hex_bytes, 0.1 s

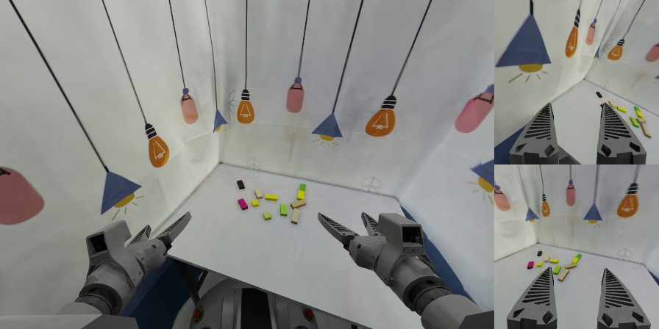R 277 406 337, -1 36 93, 100 0 1, 119. L -235 418 328, 0 38 93, 95 -30 12, 119. Base. Camera 588, 0 55 84, 100 1 0

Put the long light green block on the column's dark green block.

80080080080080080003280080080080080080001A84180C812
